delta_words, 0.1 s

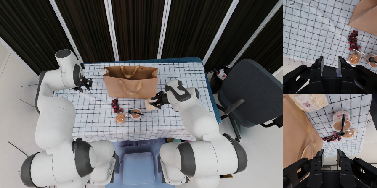R 82 999 490, -72 67 18, -24 0 -97, 28. L -355 877 512, 0 100 0, 96 0 28, 32. Camera 1227, 0 88 48, 100 0 0

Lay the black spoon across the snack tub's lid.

done
